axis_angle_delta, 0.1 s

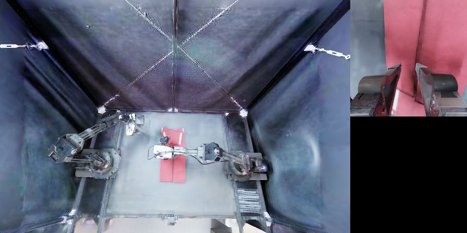R 51 -7 46, 3 -47 -88, -6 88 -47, 24. L 222 239 113, 0 -42 -91, 100 2 -1, 35. Camera -172 5 1140, 44 -2 -90, 1 -100 3

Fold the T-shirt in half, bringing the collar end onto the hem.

right position: 0.0 0.2 1.0; rotation: -0.33 -0.74 0.59 0.1; gripper: 2.5
left position: 0.0 0.0 0.0; rotation: 0.16 -0.95 -0.28 0.1; gripper: 3.7
